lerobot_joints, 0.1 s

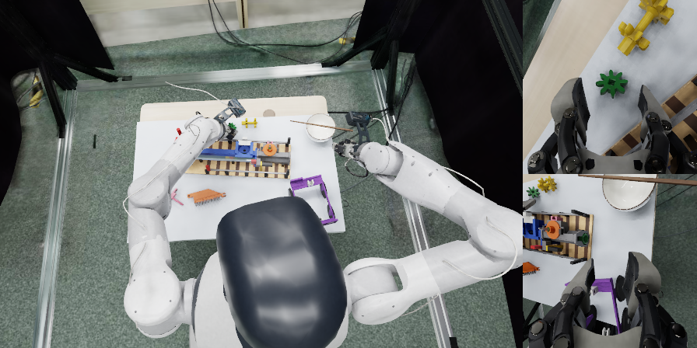R joints 64 -34 -82 -117 54 17 17, 459 -271 204, 55 30 -78, 0 -93 -36, 33. L joints 23 -76 3 -41 28 -19 -25, 644 99 34, 49 -36 -79, -78 -60 -20, 59. Camera 9 16 1235, 33 -2 -94, -5 -100 0
{"right_j1.pos": 64.5, "right_j2.pos": -33.8, "right_j3.pos": -81.9, "right_j4.pos": -117.4, "right_j5.pos": 54.3, "right_j6.pos": 16.6, "right_j7.pos": 17.1, "right_grip.pos": 26, "left_j1.pos": 22.5, "left_j2.pos": -75.9, "left_j3.pos": 3.4, "left_j4.pos": -41.0, "left_j5.pos": 27.9, "left_j6.pos": -18.8, "left_j7.pos": -25.2, "left_grip.pos": 47}

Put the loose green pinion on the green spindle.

{"right_j1.pos": 64.5, "right_j2.pos": -33.8, "right_j3.pos": -81.9, "right_j4.pos": -117.4, "right_j5.pos": 54.3, "right_j6.pos": 16.6, "right_j7.pos": 17.1, "right_grip.pos": 27, "left_j1.pos": 22.9, "left_j2.pos": -77.7, "left_j3.pos": 3.6, "left_j4.pos": -37.8, "left_j5.pos": 28.2, "left_j6.pos": -19.8, "left_j7.pos": -24.2, "left_grip.pos": 47}
